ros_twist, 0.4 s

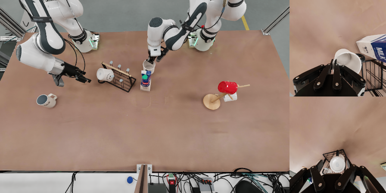R 407 -374 181, -12 46 -88, -76 -62 -22, 88. L 228 72 100, 1 -2 -100, 79 -62 2, 9. Camera 823 31 938, -34 -2 -94, 0 100 -2

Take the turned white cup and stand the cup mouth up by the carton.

right_twist: {linear: {x: 0.002, y: 0.000, z: 0.000}, angular: {x: 0.01, y: -0.01, z: 0.01}}
right_gripper: {position: 0.089}
left_twist: {linear: {x: 0.000, y: 0.000, z: 0.000}, angular: {x: 0.00, y: 0.00, z: 0.00}}
left_gripper: {position: 0.000}
